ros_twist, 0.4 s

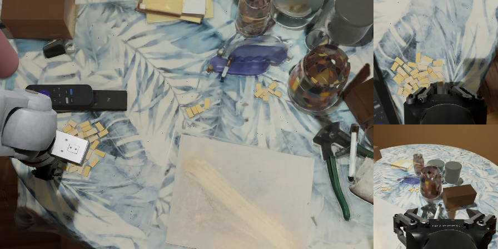R 306 -330 186, 80 23 -56, 28 -96 1, 102. L 351 279 12, 0 1 -100, -96 29 0, 19. Camera 136 31 1041, 29 0 -96, 1 -100 0

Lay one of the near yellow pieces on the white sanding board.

right_twist: {linear: {x: 0.000, y: 0.000, z: 0.000}, angular: {x: 0.00, y: 0.00, z: 0.00}}
right_gripper: {position: 0.102}
left_twist: {linear: {x: 0.000, y: 0.003, z: 0.006}, angular: {x: 0.01, y: 0.00, z: 0.00}}
left_gripper: {position: 0.017}
